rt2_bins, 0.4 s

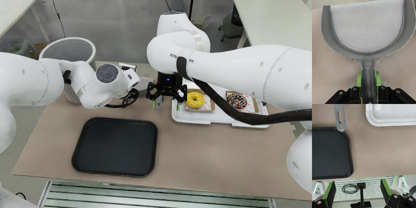R 409 -1 193, -29 1 -96, -2 -100 0, 87. L 561 188 61, 46 -2 -89, -6 -100 -1, 27. Camera -65 -3 823, 62 5 -79, 8 -100 0

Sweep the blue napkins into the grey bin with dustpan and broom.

0 128 128 128 128 128 128 0 128 128 125 128 128 128 254
